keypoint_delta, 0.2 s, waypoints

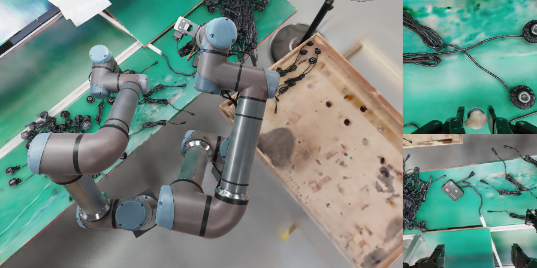R -24 925 541, -26 87 42, -83 2 -55, 88. L -381 1307 539, 0 100 0, -85 0 -53, 33. Camera 1508, 0 97 23, 100 0 0

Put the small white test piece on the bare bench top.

L531532510529501517472501482
